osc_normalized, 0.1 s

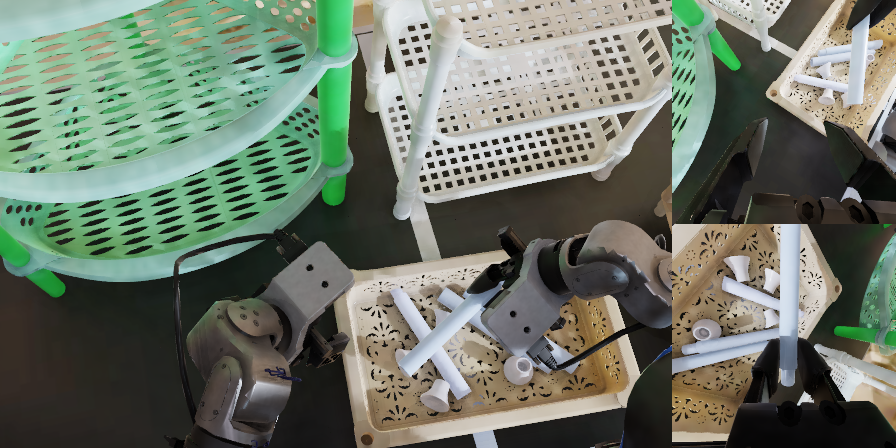R 233 -3 100, 13 50 -85, 74 52 42, 16. L 238 169 127, 25 -51 -82, -88 -47 3, 59. Camera 41 207 848, 37 -9 -92, -22 -98 1

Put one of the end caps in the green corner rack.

[0.052, -0.058, 0.063, 0.012, -0.034, -0.064, 1.00, -0.029, -0.048, -0.023, 0.019, 0.013, -0.051, -0.23]
